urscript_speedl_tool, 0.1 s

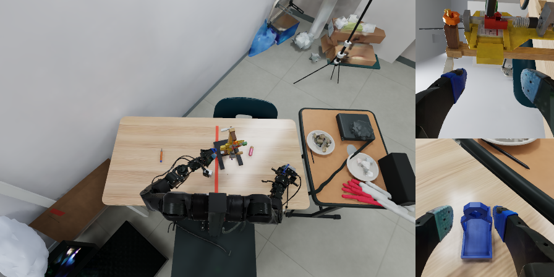R 475 1260 454, 58 34 74, 79 0 -61, 40. L 37 1102 485, 85 0 53, 2 100 -3, 57. Camera 1328, 0 89 46, 100 0 0

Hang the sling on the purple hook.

speedl(in_tool([-0.022, 0.000, 0.020, 0.00, 0.00, 0.00]), a=5) # right
rq_move(147) # right
speedl(in_tool([0.000, 0.000, 0.000, 0.00, 0.00, 0.00]), a=5) # left
rq_move(100) # left
